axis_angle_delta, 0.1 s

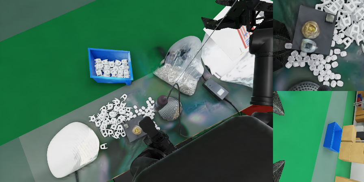R 496 -432 237, 76 32 -56, 39 -92 -1, 95. L 151 -24 19, 27 5 -96, 17 -99 0, 21. Camera 171 38 981, 20 -10 -98, -45 -89 0

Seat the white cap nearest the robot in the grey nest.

left position: 0.0 0.0 0.0; gripper: 0.5
